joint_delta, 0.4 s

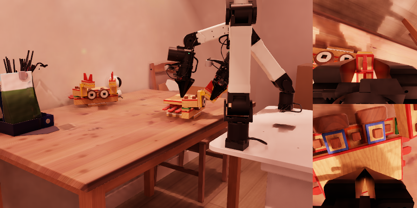R joints 35 129 112 -65 -12 37, 369 -5 92, -2 26 -96, 3 96 26, 0. L joints -66 98 69 -58 -27 -86, 199 47 111, 42 14 -90, -35 94 -2, 31. Camera -296 1139 334, 56 -80 -21, -82 -58 0

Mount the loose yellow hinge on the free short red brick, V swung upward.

R500509492500513498500 L595528593421704547488
